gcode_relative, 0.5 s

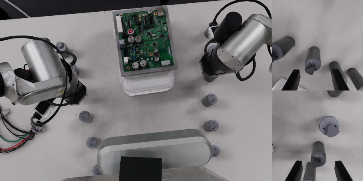R 332 -271 88, 0 1 -100, 9 -100 0, 54. L 314 164 88, 0 0 -100, 71 70 0, 54. Camera 134 -9 944, 18 -2 -98, -10 -99 0

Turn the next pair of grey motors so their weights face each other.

T1 G91 G1 X19.7 Y-2.5 Z14.6 A-0.3 B0.1 C3.1 S54.0
T2 G91 G1 X21.0 Y1.4 Z15.9 A-0.1 B0.1 C3.5 S54.3
